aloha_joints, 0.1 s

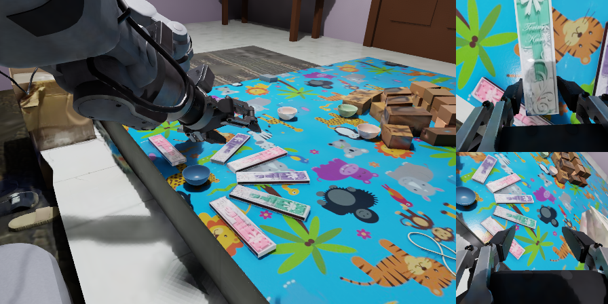R joints -7 6 -71 122 46 -12 24, 448 -257 268, 76 21 -61, 56 -70 45, 72. L joints -2 -63 69 -61 -148 2 -58, 574 228 70, 17 15 -97, 64 -77 -1, 49. Camera 149 -686 530, 47 73 -49, 84 -54 0
[-0.029, -1.091, 1.203, -1.073, -2.584, 0.031, -1.009, 0.48, -0.119, 0.109, -1.233, 2.130, 0.802, -0.212, 0.412, 0.72]

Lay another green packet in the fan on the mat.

[0.055, -1.238, 1.076, -0.983, -2.568, -0.185, -1.138, 0.05, -0.119, 0.109, -1.233, 2.130, 0.802, -0.212, 0.412, 0.72]
